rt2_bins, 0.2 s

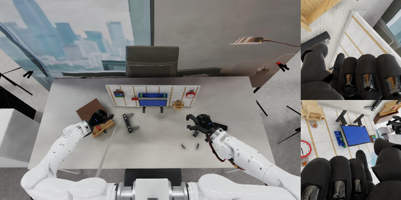R 358 -206 279, 5 85 -52, -99 -2 -14, 24, tips -18 -132 192, -8 -160 191, -19 -118 105, -9 -115 98, 5 -116 88. L 464 282 118, 25 -34 -90, 70 -58 42, 24, tips -18 139 199, -12 165 191, -13 122 113, 1 121 103, 13 122 91. Camera 22 -5 1233, 45 1 -89, -2 -100 -2

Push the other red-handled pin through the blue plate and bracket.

0 128 128 128 128 128 128 190 128 128 128 128 128 128 128 128 128 128 128 128 128 128 128 118 145 116 141 149 115 185 128 128 128 128 128 128 128 128 128 128 128 128 128 128 128
